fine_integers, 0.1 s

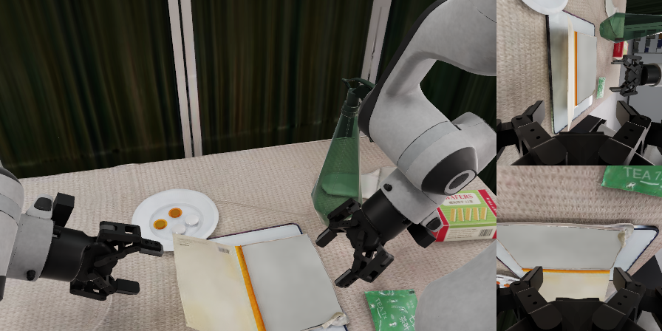R 316 -174 79, -3 67 -74, -100 -5 0, 85. L 318 135 132, 3 -86 -52, 3 -52 86, 85. Camera -184 72 726, 77 -15 -62, -20 -98 0
31647,-17433,7947,-18381,17558,7094,8487,31845,13497,13204,21135,486,200,8472

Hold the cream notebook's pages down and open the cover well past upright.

done
